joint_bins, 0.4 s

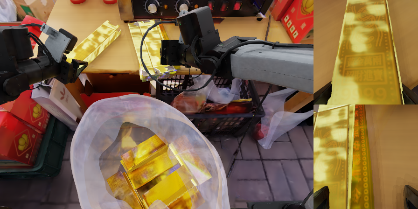R joints 35 112 81 -8 12 25, 465 -65 32, 74 27 -62, 18 -96 -21, 79. L joints -9 92 51 8 14 21, 439 239 29, 76 -36 -54, -52 -83 -18, 60. Camera 38 6 450, 49 -2 -87, -3 -100 1

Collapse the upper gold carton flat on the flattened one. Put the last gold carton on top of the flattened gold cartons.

128 128 127 130 128 127 208 127 111 136 101 127 127 148
